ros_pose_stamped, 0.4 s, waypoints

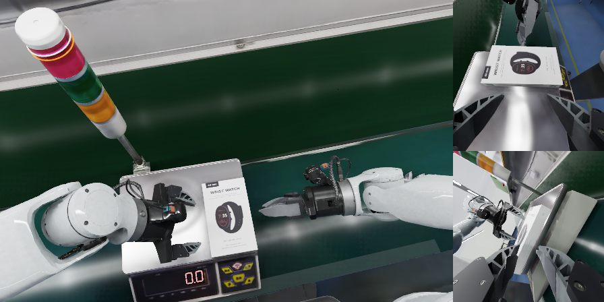R 241 -109 123, 11 97 -19, 40 -22 -89, 35. L 244 56 131, 0 -58 -81, -100 4 -2, 79. Camera 106 11 782, 41 -8 -91, -20 -98 0
right_pose: {position: {x: 0.2406, y: -0.1086, z: 0.1228}, orientation: {x: -0.762, y: -0.124, z: -0.172, w: 0.612}}
right_gripper: {position: 0.0351}
left_pose: {position: {x: 0.2443, y: 0.0555, z: 0.1313}, orientation: {x: 0.656, y: -0.690, z: 0.220, w: 0.212}}
left_gripper: {position: 0.0788}

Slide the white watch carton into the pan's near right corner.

right_pose: {position: {x: 0.2371, y: -0.1071, z: 0.1148}, orientation: {x: -0.733, y: 0.012, z: -0.146, w: 0.664}}
right_gripper: {position: 0.0536}
left_pose: {position: {x: 0.2442, y: 0.0556, z: 0.1311}, orientation: {x: 0.656, y: -0.690, z: 0.220, w: 0.212}}
